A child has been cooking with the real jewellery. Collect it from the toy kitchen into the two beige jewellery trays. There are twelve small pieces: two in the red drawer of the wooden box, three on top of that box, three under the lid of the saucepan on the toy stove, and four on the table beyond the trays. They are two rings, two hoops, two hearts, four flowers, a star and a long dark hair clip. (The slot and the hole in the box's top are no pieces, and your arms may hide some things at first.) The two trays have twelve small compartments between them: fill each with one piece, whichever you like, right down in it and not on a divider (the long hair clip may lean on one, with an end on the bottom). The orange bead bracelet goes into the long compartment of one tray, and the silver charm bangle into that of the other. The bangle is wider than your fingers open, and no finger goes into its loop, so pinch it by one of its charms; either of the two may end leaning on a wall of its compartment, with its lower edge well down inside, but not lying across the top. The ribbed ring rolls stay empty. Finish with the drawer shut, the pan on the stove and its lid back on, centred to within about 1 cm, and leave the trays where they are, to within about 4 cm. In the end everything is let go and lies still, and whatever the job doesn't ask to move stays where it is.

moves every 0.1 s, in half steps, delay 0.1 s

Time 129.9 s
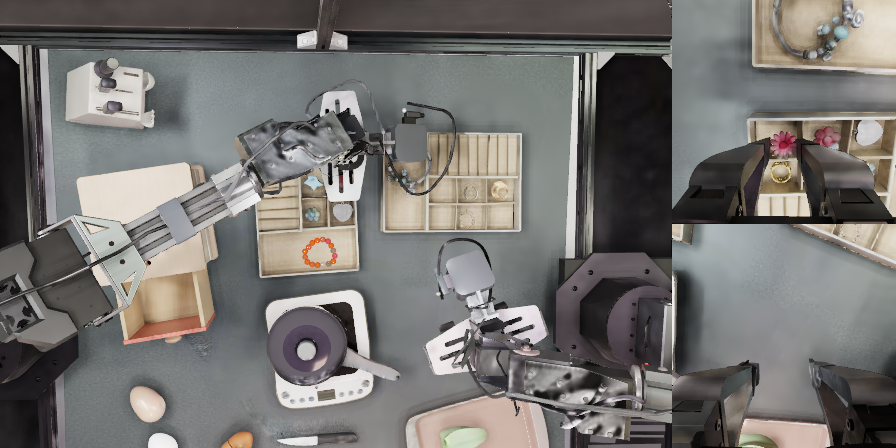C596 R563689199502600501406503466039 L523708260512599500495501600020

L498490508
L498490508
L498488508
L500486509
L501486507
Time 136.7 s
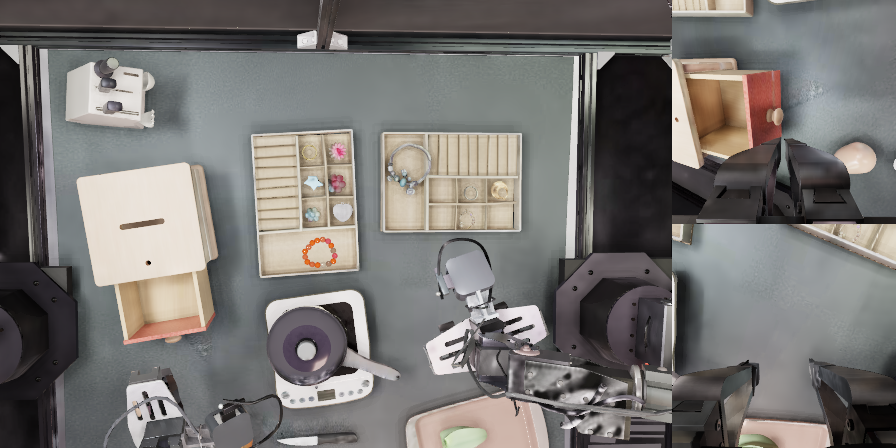C596 R563689199503600501406503466039 L461689185495593537486463592000

L494582517
L493572532
L489546559
L488526581
L486512589
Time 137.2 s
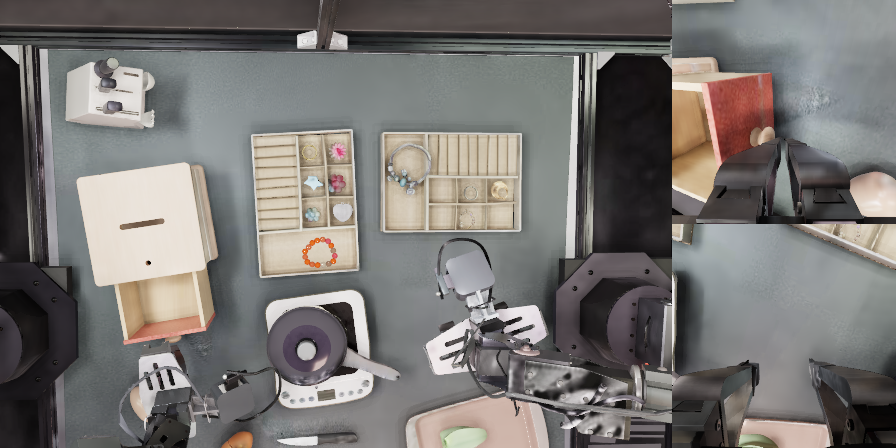C596 R563689199503600501406503466039 L460703190495593537487462592000

L486506584
L487506563
L488506552
L489506546
L491504542
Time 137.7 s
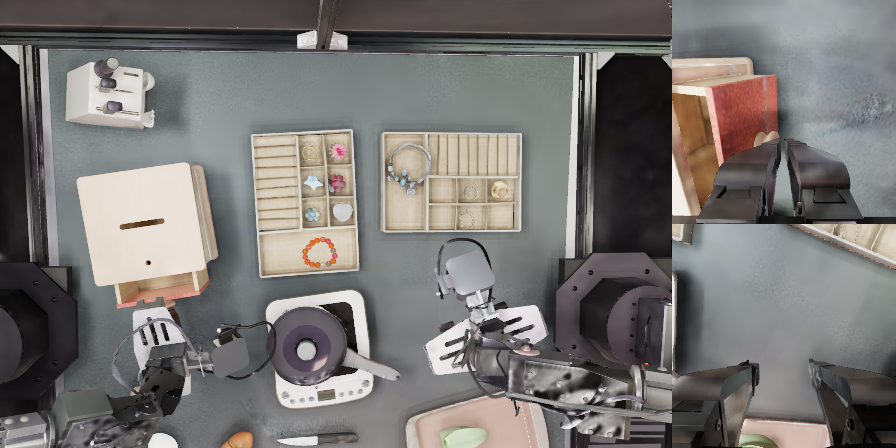C596 R563689199502600501406503466039 L459703203495593538487462592000

L489506537
L490506531
L491506527
L492504521
L493504519
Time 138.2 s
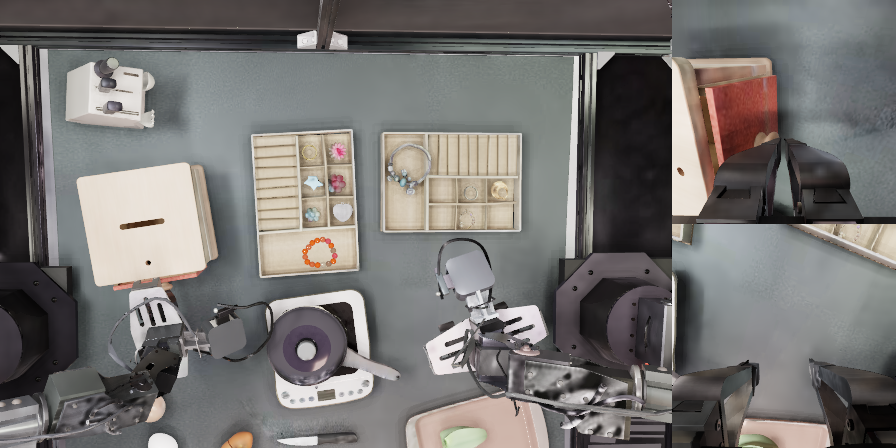C596 R563689199502600501406503466039 L458703209495593538486462591000

L492504521
L490506524
L491506522
L492506516
L490506511
